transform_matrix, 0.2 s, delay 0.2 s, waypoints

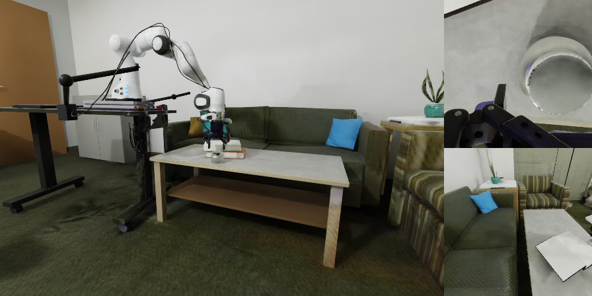R 629 -128 76, -2 1 -100, 99 -11 -2, 89. Camera 970 -1332 329, -24 95 -19, 97 25 0
matrix: 0.110 0.994 -0.019 0.629 0.994 -0.110 0.006 -0.128 0.004 -0.020 -1.000 0.076; gripper: 0.089

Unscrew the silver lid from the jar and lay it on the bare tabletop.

matrix: 0.108 0.994 -0.002 0.633 0.994 -0.108 0.000 -0.129 0.000 -0.002 -1.000 0.060
